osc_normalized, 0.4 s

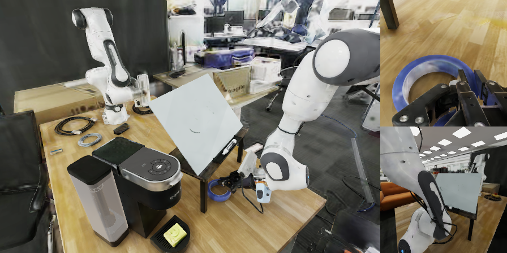R 596 -164 29, 86 17 -48, 20 -98 0, 18. Camera 244 414 698, 59 -64 -50, -75 -66 -3

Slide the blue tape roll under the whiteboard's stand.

[0.002, 0.000, 0.000, 0.000, 0.003, 0.000, 1.00]
